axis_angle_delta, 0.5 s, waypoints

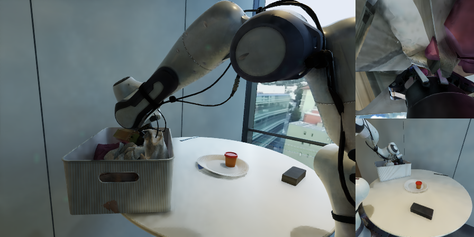R 650 60 56, 7 -46 -89, 99 15 0, 48. Camera 35 477 339, 74 -65 -16, -66 -75 3

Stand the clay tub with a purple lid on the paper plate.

position: 0.0 -2.2 -0.2; rotation: 0.40 0.18 -0.90 0.3; gripper: 4.8
